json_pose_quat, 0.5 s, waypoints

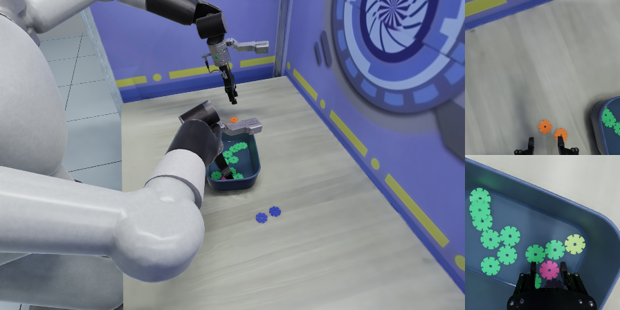R 436 43 20, 26 7 -96, 22 -98 -1, 40. L 537 324 106, 24 -8 -97, -32 -95 0, 40. Camera 319 -512 681, 17 68 -71, 97 -26 -2
{"right": {"position": [0.436, 0.043, 0.020], "rotation": [0.019, -0.985, -0.107, -0.133], "gripper": 0.040}, "left": {"position": [0.537, 0.324, 0.106], "rotation": [0.022, 0.978, -0.162, 0.126], "gripper": 0.040}}

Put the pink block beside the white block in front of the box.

{"right": {"position": [0.436, 0.044, 0.017], "gripper": 0.029}}
